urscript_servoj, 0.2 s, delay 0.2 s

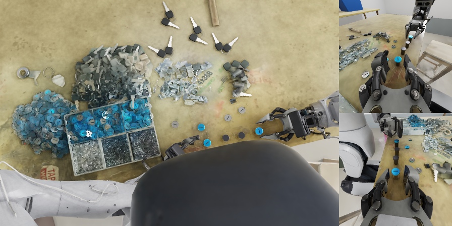R joints -160 30 97 -87 -64 -20 -74, 239 -255 37, -6 97 -25, 100 6 0, 38. L joints 32 -54 33 -114 38 38 30, 225 -73 59, 48 -87 -11, -88 -48 1, 37. Camera 187 30 920, 17 -3 -99, -18 -98 0
servoj([-2.7851, 0.5258, 1.6945, -1.5196, -1.1090, -0.3448, -1.2843]) # right
rq_move(175) # right
servoj([0.5570, -0.9464, 0.5688, -1.9952, 0.6668, 0.6680, 0.5253]) # left
rq_move(176) # left

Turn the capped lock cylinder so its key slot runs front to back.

servoj([0.3282, -0.6811, 0.6514, -2.2919, 0.6706, 0.6177, 0.3441]) # left
rq_move(174) # left
